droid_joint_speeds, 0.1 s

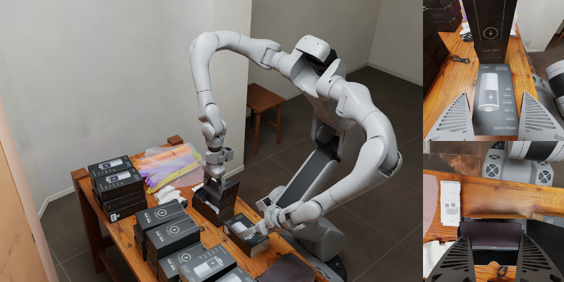R joints 67 -23 -153 -116 -12 12 33, 373 -136 116, -1 0 -100, -12 99 0, 105. L joints -48 66 149 -109 -43 -8 -24, 363 110 96, 2 -66 -75, -100 -4 0, 113. Base. Head 0 49. Camera 1180 1017 1353, -47 -68 -56, -83 56 0

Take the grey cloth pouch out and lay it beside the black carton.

[0.09, -0.03, 0.00, -0.10, 0.02, -0.02, 0.02, 0.14, 0.00, 0.00, 0.00, 0.00, 0.00, 0.00, 0.00, 0.05, 0.000, 0.000, 0.00, 0.00, 0.00]
